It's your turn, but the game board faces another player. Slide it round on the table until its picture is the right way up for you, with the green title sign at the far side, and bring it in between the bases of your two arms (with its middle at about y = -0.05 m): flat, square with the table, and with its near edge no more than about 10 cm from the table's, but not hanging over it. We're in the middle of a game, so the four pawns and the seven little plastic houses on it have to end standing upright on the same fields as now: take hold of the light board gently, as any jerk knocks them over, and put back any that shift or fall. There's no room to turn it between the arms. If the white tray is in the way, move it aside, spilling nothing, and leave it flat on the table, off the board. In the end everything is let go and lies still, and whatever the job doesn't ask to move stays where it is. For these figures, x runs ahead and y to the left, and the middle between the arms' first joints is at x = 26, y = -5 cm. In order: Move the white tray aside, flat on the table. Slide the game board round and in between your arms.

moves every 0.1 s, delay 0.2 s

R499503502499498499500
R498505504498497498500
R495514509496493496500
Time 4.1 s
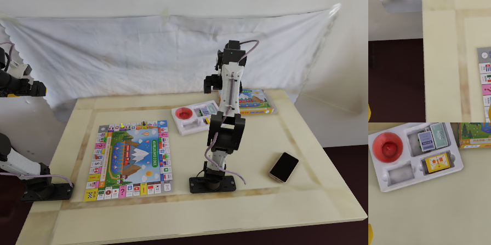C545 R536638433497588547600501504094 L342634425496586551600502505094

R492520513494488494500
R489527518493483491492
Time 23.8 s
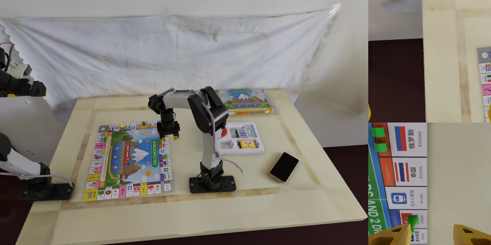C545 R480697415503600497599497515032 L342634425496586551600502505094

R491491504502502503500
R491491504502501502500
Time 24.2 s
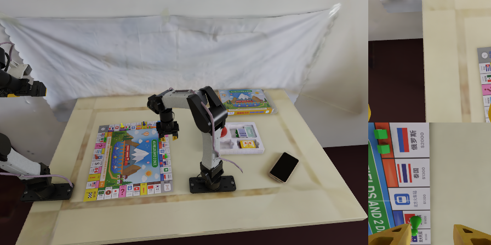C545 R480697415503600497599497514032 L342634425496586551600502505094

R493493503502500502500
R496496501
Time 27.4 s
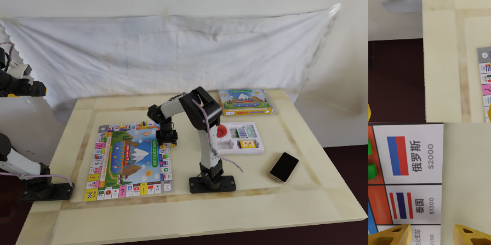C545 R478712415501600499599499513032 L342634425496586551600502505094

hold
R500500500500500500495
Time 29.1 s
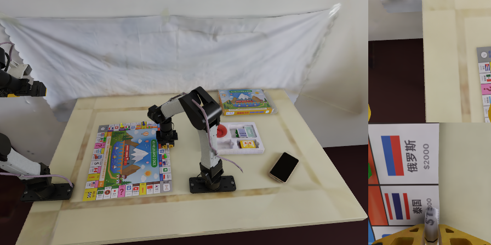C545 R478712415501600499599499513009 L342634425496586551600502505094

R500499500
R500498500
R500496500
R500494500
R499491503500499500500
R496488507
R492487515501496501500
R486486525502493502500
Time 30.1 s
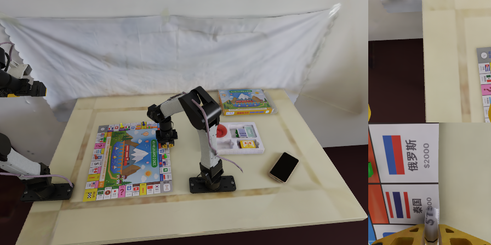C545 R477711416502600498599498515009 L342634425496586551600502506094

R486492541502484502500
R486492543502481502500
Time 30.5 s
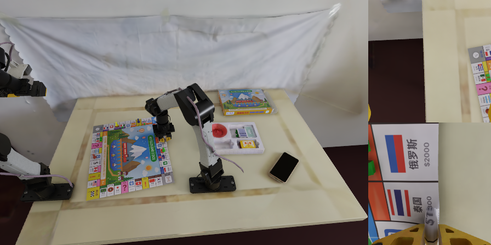C545 R473711426502600498597499526009 L342634425496586551600502506094

R488492545502474502500
R490492544502473502500
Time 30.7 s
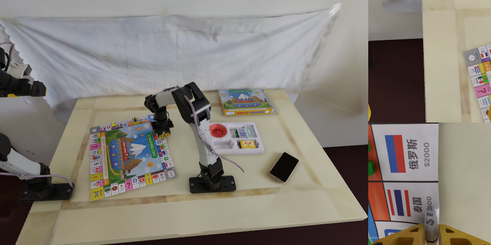C545 R471710432502600497594499535009 L342634425496586551600502506094

R491492541502471502500
R491493540502471502500
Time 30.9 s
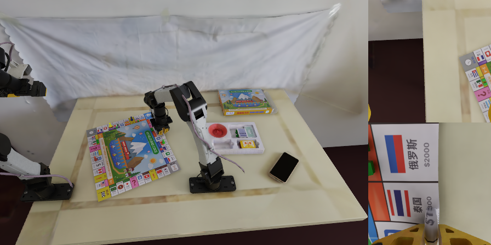C545 R470710439502600498589499545009 L342634425496586551600502506094

R490493536502470501500
R489493533502470501500
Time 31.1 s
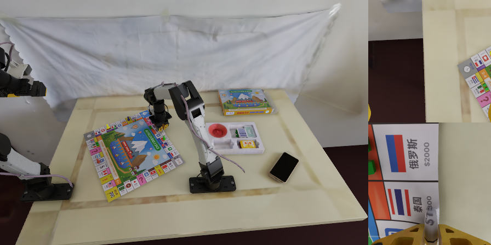C545 R468710445502600498583500556009 L342634425496586551600502506094

R487493529502470501500
R486493527501470501500
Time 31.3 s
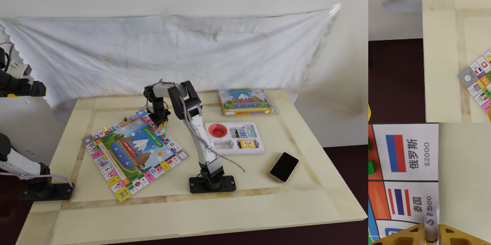C545 R467710450502600498574500567009 L342634425496586551600502506094

R484494522501470501500
R482495518502470501500
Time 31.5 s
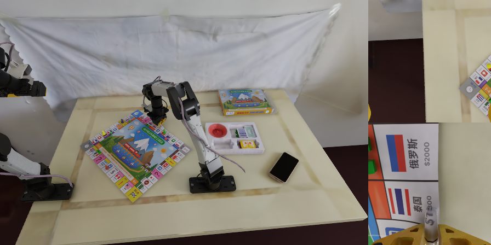C545 R465710454502600498564500577009 L342634425496586551600502506094

R479494511502471501500
R476494507502471501500
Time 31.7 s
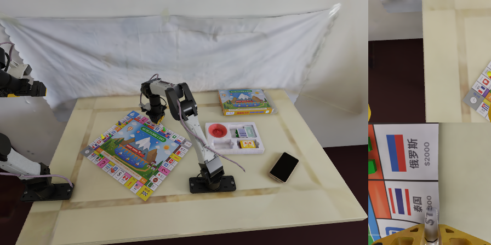C545 R463710457502600498553501585009 L342634425496586551600502506094

R470494499502472501500
R467495493502473501500
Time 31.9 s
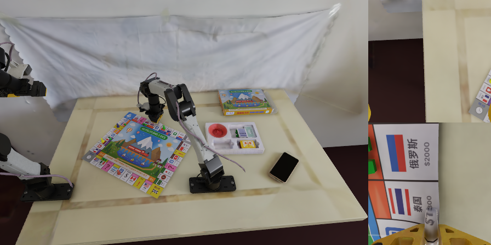C545 R460710459502600498542501591009 L342634425496586551600502506094

R467495486501476500500
R467495482501479500500
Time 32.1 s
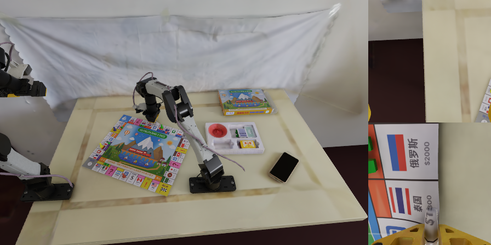C545 R456710459501600499529501596009 L342634425496586551600502506094

R467495477501482500500
R467495474501484501500
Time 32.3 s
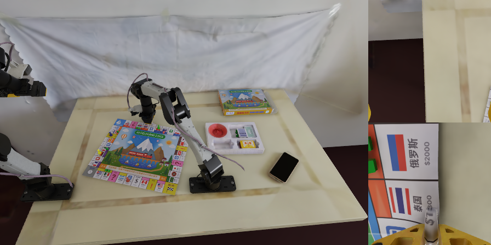C545 R451710456502600499518501598009 L342634425496586551600502506094

R470495472501487501500
R472495471501489501500
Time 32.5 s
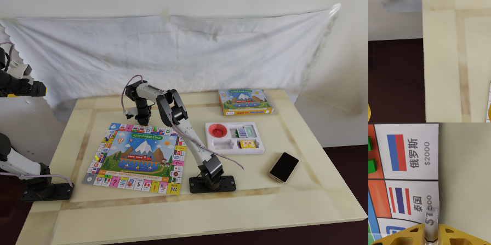C545 R445710452502600499509501600009 L342634425496586551600502506094

R478495471501491500500
R482495470501492500500
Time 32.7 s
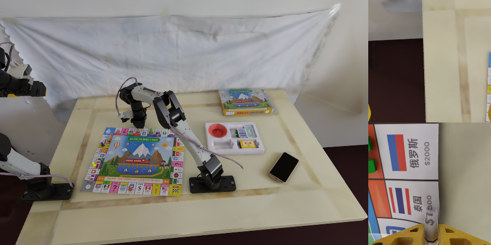C545 R441710447502600499502501600009 L342634425496586551600502506094

R486493472501494501500
R489487474502495502500
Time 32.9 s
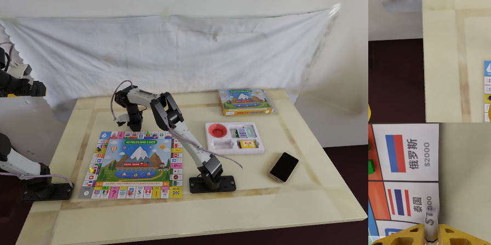C545 R437711441503600498497502600009 L342634425496586551600502506094

R491482474502496502500
R492482472502497502500
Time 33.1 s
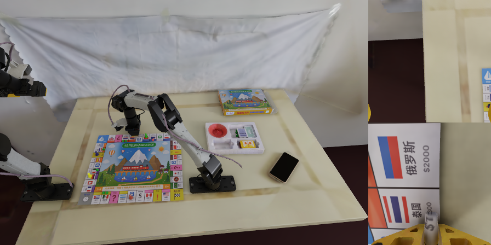C545 R435713437504600498493502600009 L342634425496586551600502506094

R494483474502498503500
R496484477502500503500
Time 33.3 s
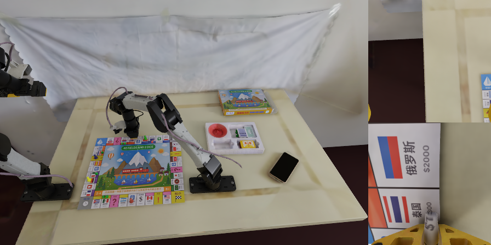C545 R435713433505600498491502600009 L342634425496586551600502506094

R497484485502501503500
R498486488501501503500
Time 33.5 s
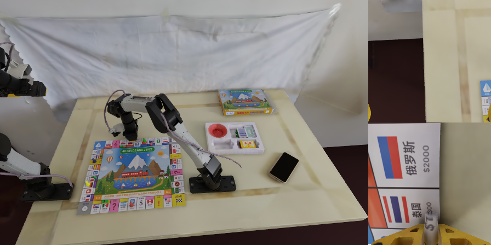C545 R434713429505600498489502599009 L342634425496586551600502506094

R498486489501501503500
R499487488501501503500
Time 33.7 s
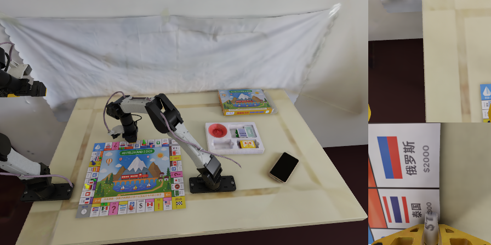C545 R434713426505600499490502599009 L342634425496586551600502506094

R498487489
R498488489
